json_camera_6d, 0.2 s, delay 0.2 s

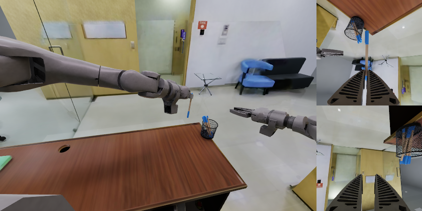R 468 28 785, -49 -19 85, -86 25 -44, 34. L 176 -48 695, 62 5 78, -77 -17 62, 7. Base. Camera 589, 0 -86 -50
{"right": {"position": [0.468, 0.028, 0.785], "rotation": [0.130, 0.948, 0.291, -0.862, 0.253, -0.439], "gripper": 0.034}, "left": {"position": [0.176, -0.048, 0.695], "rotation": [-0.162, 0.985, 0.063, -0.769, -0.166, 0.617], "gripper": 0.007}, "base": [0.000, 0.000, 0.000]}

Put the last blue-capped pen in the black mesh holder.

{"right": {"position": [0.468, 0.028, 0.785], "rotation": [0.131, 0.948, 0.289, -0.862, 0.253, -0.440], "gripper": 0.036}, "left": {"position": [0.265, -0.051, 0.716], "rotation": [0.101, 0.954, 0.281, -0.811, -0.085, 0.579], "gripper": 0.003}, "base": [0.000, 0.000, 0.000]}
